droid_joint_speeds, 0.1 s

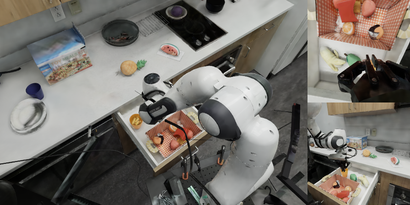R joints 15 13 5 -138 -4 149 -7, 464 168 182, -1 -1 -100, -50 87 0, 14. Camera -86 351 1239, 51 -17 -84, -32 -95 0

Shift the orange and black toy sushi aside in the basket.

[0.10, -0.14, -0.02, -0.26, -0.03, 0.14, 0.44, 0.84]
